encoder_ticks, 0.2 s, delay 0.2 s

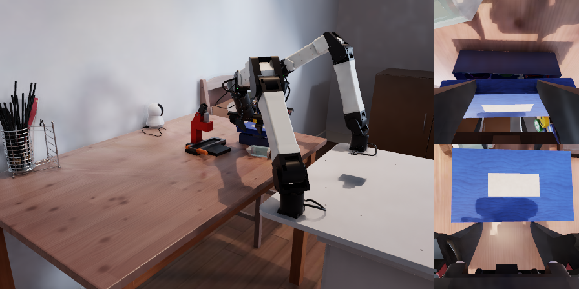R joints -1 109 77 -57 -26 -89, 349 -228 71, 2 47 -88, 100 -3 0, 69. L joints -43 134 117 -51 22 44, 359 -109 73, -2 -51 -86, 100 -1 -2, 70. Camera -343 1109 502, 55 -77 -33, -81 -58 1
2035,3289,2924,1399,1749,1032,69,1560,3578,3383,1466,2303,2554,70

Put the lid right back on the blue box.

2037,3291,2891,1430,1717,1035,70,1557,3573,3338,1516,2307,2557,70
